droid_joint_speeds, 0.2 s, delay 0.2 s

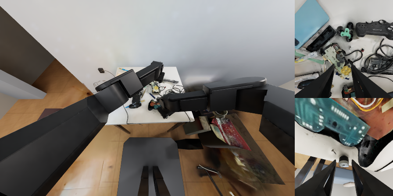R joints -55 23 106 -97 -81 -52 69, 398 -101 22, -24 -13 -96, 48 -88 0, 40. L joints 52 4 -62 47 47 25 -71, 664 -41 79, 18 -8 -98, -33 -94 2, 42. Torso joints 53. Base. Camera 219 26 582, 50 1 -87, 1 -100 -1

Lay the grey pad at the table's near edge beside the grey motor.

[0.00, 0.00, 0.00, 0.00, 0.00, 0.00, 0.00, 0.60, 0.01, 0.03, 0.00, -0.14, 0.01, -0.06, 0.07, 0.58, 0.000, 0.000, 0.000, 0.00]
